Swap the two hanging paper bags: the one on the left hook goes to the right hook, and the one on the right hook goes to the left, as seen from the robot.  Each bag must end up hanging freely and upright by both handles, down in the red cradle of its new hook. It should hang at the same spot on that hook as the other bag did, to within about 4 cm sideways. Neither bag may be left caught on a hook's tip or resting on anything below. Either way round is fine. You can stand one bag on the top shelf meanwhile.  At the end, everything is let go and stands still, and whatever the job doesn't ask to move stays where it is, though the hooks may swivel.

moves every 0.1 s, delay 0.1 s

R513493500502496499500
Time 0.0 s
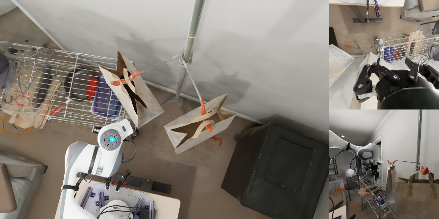C582 R436798264478597512407476526087e432715139

R526485501503492498500
R537479501505489497500
R545473500505488496500
R547471499505487495500
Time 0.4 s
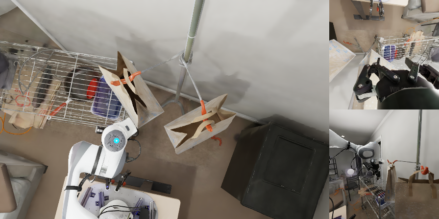C582 R442795265479597515405476520087e432715139

R545471498504486495500
R545471497504486495500
R545472497504486495500
R545473498504486495500
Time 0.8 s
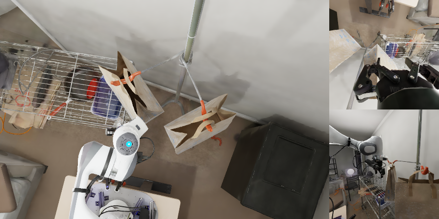C582 R455787266481596518402480506087e434715138

R545473499504486495500
R546473500504485495500
R546474500503486495500
R549473503504484495500
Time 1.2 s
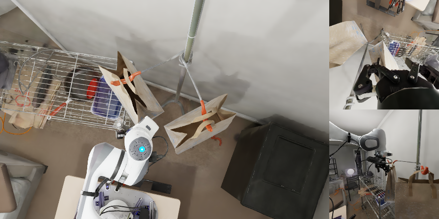C582 R467780265482596522402484493087e436715139

R551470505505482494500
R543471513505481493500
R533473519505480493500
R513479528505481493500
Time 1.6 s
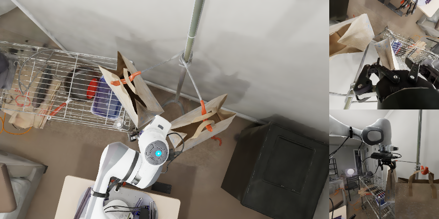C582 R480772267484595527403490476087e438714142

R499485533504482495500
R492489532503485496500
R491492530503488497500
R493493526504490498500
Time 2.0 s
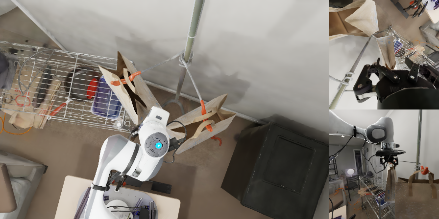C582 R480768275485595528408497461087e439713147

R494493522504492498500
R495494519504494499500
R496494517503495499500
R497494516503495499500
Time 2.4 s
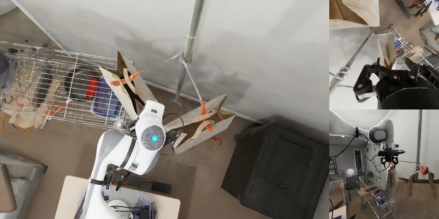C582 R478767280485595529411499454087e440713150

R497494516503495499500
R497494516503496499500
R496495515503496499500
R498495513503497499500
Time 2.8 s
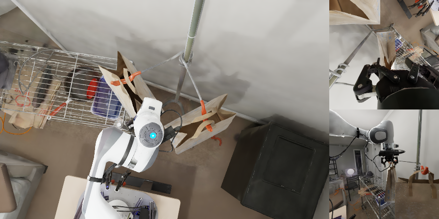C582 R476767282484594529413501451087e440713152

R499496510502497499500
R500496508502498500500
R501496507
R501495507
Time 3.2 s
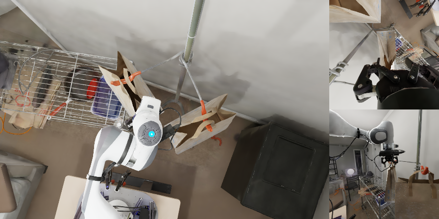C582 R475767283484594530413501450087e440713153

R501495507
R502496506
R502498504
R502500502
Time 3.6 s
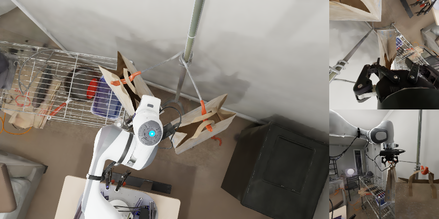C582 R475766285484594531414502449087e440713153

hold
hold
hold
hold
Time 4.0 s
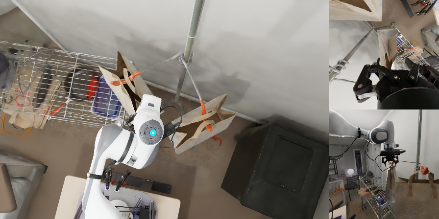C582 R476766285484594531414502449087e440713154

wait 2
R497509504503500501500
R494518509506500503500
R493526511507500504500
R492529509507500504500
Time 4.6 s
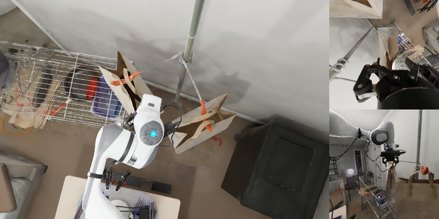C582 R475767288483592535414503449087e440713154

R493526506506499504500
R495518502504499503500
R496514501503500502500
R497512501503500502500
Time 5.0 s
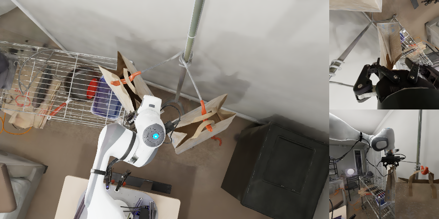C582 R474774291480590539414503449087e440713154

R496512501503500502500
R496512501503499502500
R496512501503499502500
R496512501503499502500
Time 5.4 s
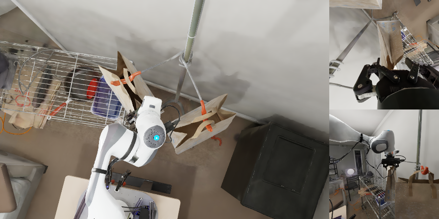C582 R473776292478588542414503449087e440713154

R496512500503500502500
R496509499
R496507498
R496504497
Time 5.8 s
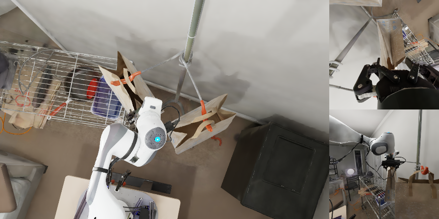C582 R473779293478587544414503450087e440713154

R496503497
R496503497
R496503497
R497502497
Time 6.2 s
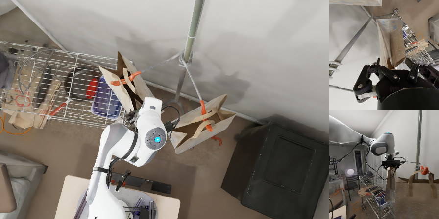C582 R473779293477587544414503450087e440713154

R497501496
R498499496
R498498497
R499498498
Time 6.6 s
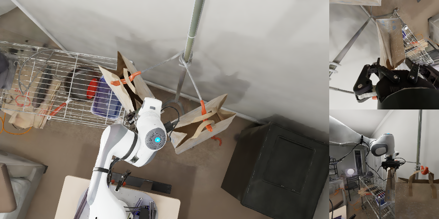C582 R472780293477587544414503449087e441713154

hold
hold
hold
hold
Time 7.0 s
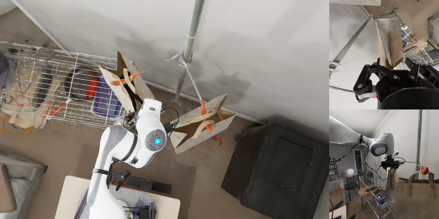C582 R472779292476586545414503449087e441713153

R501501501500500500460
R501501501500500500460
R501500501500500500460
R501500501500500500460
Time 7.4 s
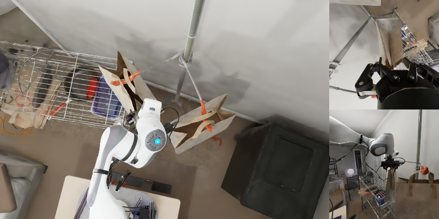C582 R472779292476586545414503449071e441713153

R500500501500500500460
R500500501500500500460
R500500501500500500460
R500500501500500500460
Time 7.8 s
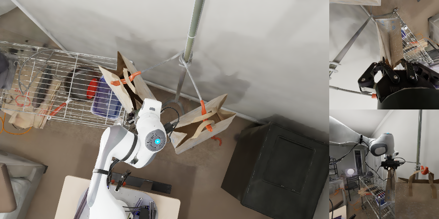C582 R472779292476586545414503449056e441713153

R500500501500500500460
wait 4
R500492501
R500484501
R500484501
R500487500
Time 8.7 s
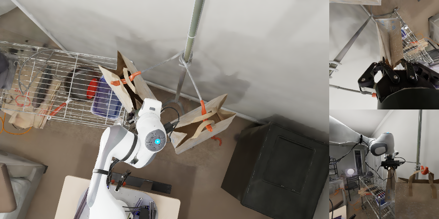C582 R472778293477586546414503449056e441713153

R499492498
R498495496
R498496496
R498496496
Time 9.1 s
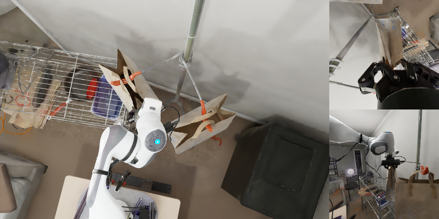C582 R472777293477586546414504449056e441713153

R499496497
R500496497
R501498498
R501500498
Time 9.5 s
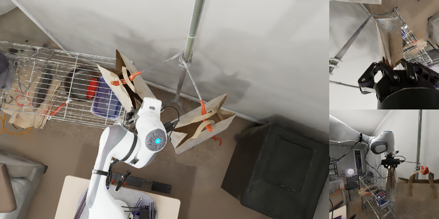C582 R472775293476586545414503448056e441713153

R501501498
R502501498
R501501499
hold
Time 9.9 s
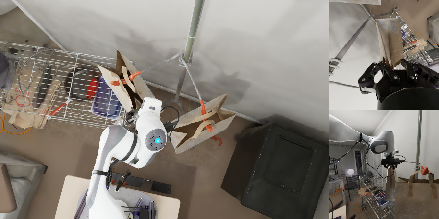C582 R472775293476586545414503449056e441713153

hold
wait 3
R495492498499500503490
R489484496498500506490
R482480493497500509490
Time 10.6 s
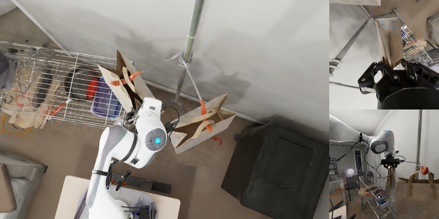C582 R471775292476586544414501449056e441713152

R476478492497500511490
R468481490498500509490
R463484489499500507490
R456488487502500502490
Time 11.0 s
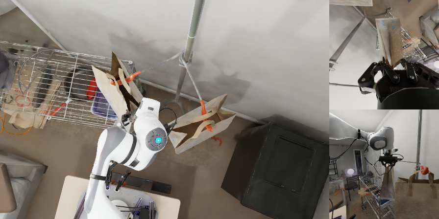C582 R466770288469586540414493450056e440713150

R451491484503499499490
R461496485504500497490
R462499488505502496490
R461503492505504495490
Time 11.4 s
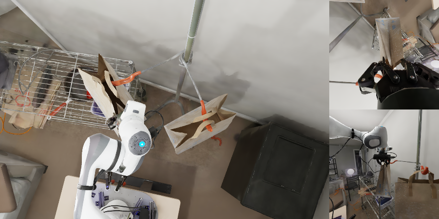C582 R453766285470586540414494449056e438714143

R460505495505505495490
R456507500504507496490
R456507505503509497490
R456508509503510499490
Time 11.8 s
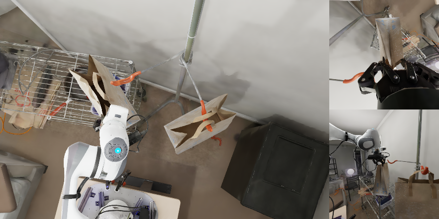C582 R440767283475587543412499453056e436715137

R468506509503508499490
R469506510502508500490
R468506511502509500490
R463506513502511500490
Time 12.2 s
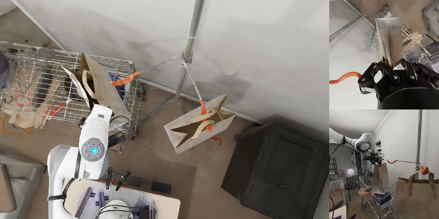C582 R428768285480587545408499460056e433715136

R470506512502509500490
R469507514502509500490
R468507517502509500490
R463508519502510500490
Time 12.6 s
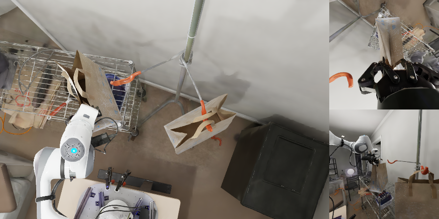C582 R416769287484587547405499468056e430715137

R470507518501508500490
R468506519501509500490
R466504521501509501490
R461503523502510501490
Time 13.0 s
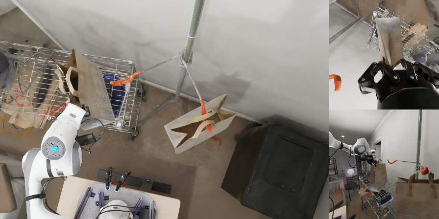C582 R406772289489587548403500477056e428715139

R467502521502508501490
R466502522502508501490
R464502523501509502490
R458502524501510502490
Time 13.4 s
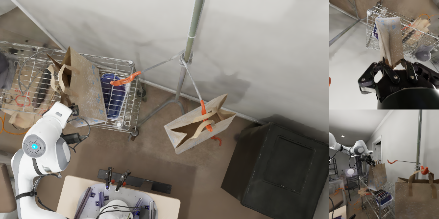C582 R395773291494587549401500486056e425714143

R465501522501507502490
R463502522501507502490
R462502523501508502490
R457503523501509502490
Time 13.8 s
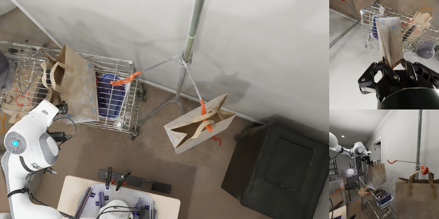C582 R384774294498587550400501495056e423714149

R464503520500507502490
R463505519499506503490
R462506520499507502490
R462506520499506502490
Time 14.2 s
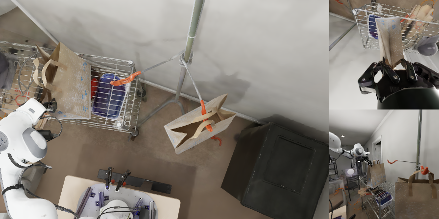C582 R373775298502586551400500503056e422714157

R458510521498505502490
R460512521498503503490
R467512520498502503490
R472514518498501503490
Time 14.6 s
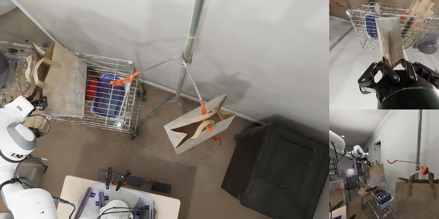C582 R362778301505586552400501509056e422714166

R476513515498500502490
R477513512498499502490
R479511510498499502490
R483509507
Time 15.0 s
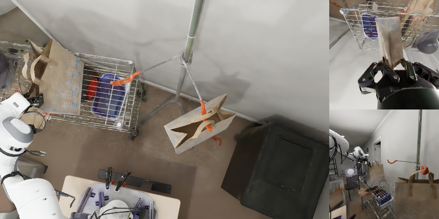C582 R357781305505586551401500510056e422716174

R487509505
R490510504
R491511503
R491512503
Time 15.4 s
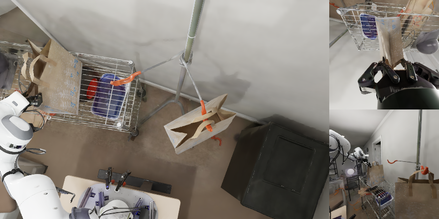C582 R355783306505586551401499510056e423716177

R491512502
R492510502
R492507502
R493505502
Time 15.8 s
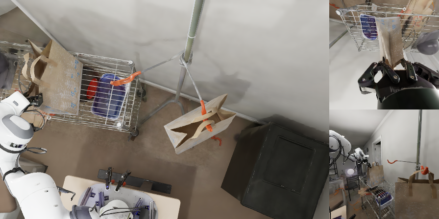C582 R354785306505586550401499511056e423717178

R493504502
R492504502
R493504502
R493504502
R494503502
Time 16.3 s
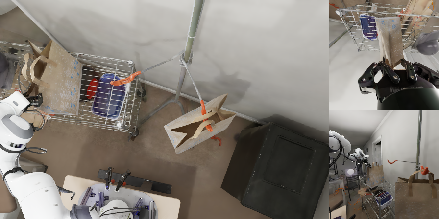C582 R354785306505586550401499510056e423717179

R496503502
R497503501
R498503501
R499503500
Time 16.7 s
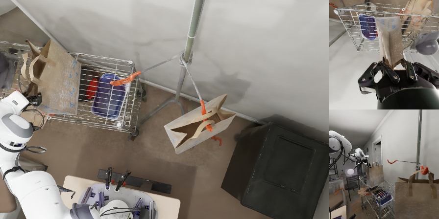C582 R353786307504586550400499510056e423717180

R499502499
R500502499
R500502499
R500502499
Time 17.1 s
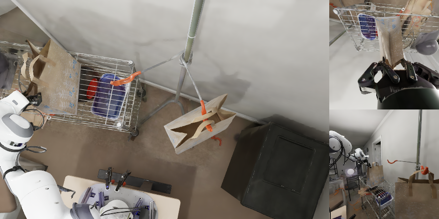C582 R353786307503586550400498510056e423717180

R500502498
R500502498
R500502498
R500502498
R500502498499500500531
R500502498499500500531
R500502498499500500531
R501499500500500500524
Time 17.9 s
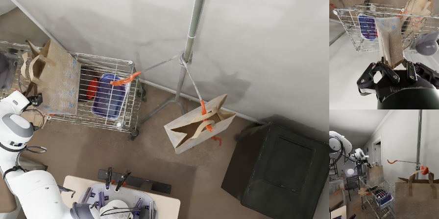C582 R352787306503587549400498509068e423717180

R503494502501500500515
R504492502501501500507
R504493501
R504493501
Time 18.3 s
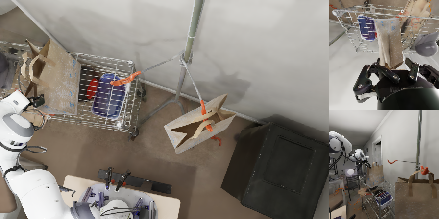C582 R352788306502587549400498509087e423717181

R504494500
R503495499
R503497499
R502499499
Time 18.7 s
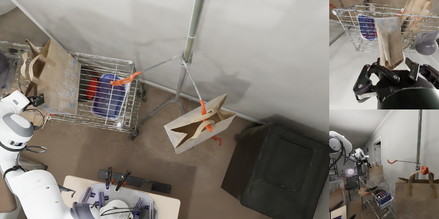C582 R352786307503587550401497510087e423717180

R502501499
R501486490
R500471481
R502459473
